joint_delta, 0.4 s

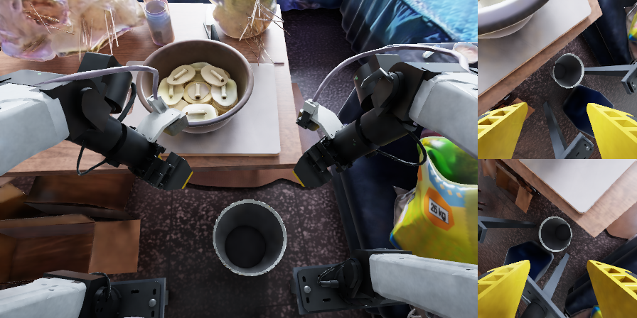R joints -4 79 51 -61 -25 -40, 221 -174 532, 4 43 -90, 60 -73 -32, 80. L joints -12 81 52 -53 26 25, 232 107 532, 3 -45 -89, -63 -70 33, 82. Camera 15 3 983, 45 -7 -89, -8 -100 4

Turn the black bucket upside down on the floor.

R460479402549489223508 L442483400595500672506
